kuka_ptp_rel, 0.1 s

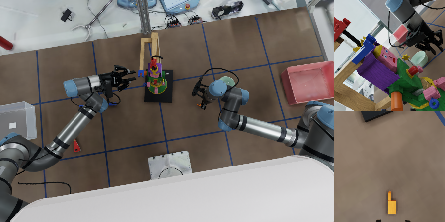R joints 36 -76 114 -86 114 10, 397 -277 115, 3 5 -100, 81 -58 -1, 34. L joints -52 -124 -81 -187 -125 23, 548 103 352, 16 -92 -35, -68 15 -71, 34. Camera 155 -8 1347, 18 -3 -98, -18 -98 -1

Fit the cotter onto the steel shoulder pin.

R: PTP_REL {A1 0.03, A2 0.02, A3 0.05, A4 -0.10, A5 0.02, A6 0.02}
R: GRIP(34.6)
L: GRIP(33.7)
